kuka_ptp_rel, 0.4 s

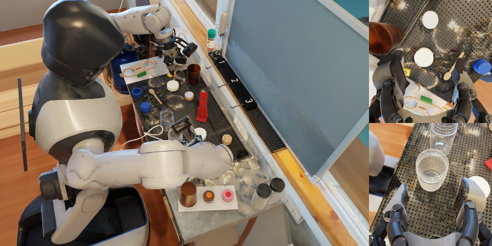R joints 56 -59 -80 -104 -35 -40 -50, 339 -106 114, -20 84 -50, 96 26 4, 73. L joints 0 -29 -27 -102 -4 -11 -87, 444 237 174, 23 -27 -93, -78 -63 -1, 70. Camera 106 -749 1082, 22 58 -78, 93 -36 0

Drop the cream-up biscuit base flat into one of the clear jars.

R: PTP_REL {A1 0.19, A2 -0.22, A3 -0.23, A4 -0.03, A5 0.05, A6 0.12, A7 -0.26}
R: GRIP(73.4)
L: PTP_REL {A1 -3.54, A2 -4.90, A3 10.36, A4 5.09, A5 1.42, A6 -5.00, A7 4.94}
L: GRIP(69.4)
